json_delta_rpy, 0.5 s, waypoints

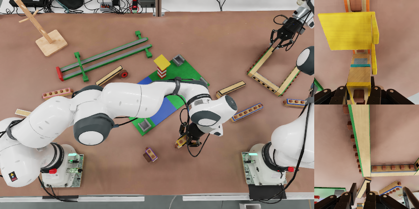R 595 -644 124, -52 49 -70, -69 -72 1, 22. L 74 -105 75, -28 43 -86, -84 -55 0, 32. Camera -87 15 1036, 35 1 -94, -1 -100 -1

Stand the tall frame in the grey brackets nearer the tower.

{"right": {"position": {"x": -0.1, "y": 0.0, "z": 0.0}, "rotation": {"roll": 0.0, "pitch": 0.1, "yaw": 0.0}}, "left": {"position": {"x": -0.2, "y": 0.1, "z": 0.9}, "rotation": {"roll": -0.4, "pitch": 0.0, "yaw": 0.0}, "grip": 0.58}}
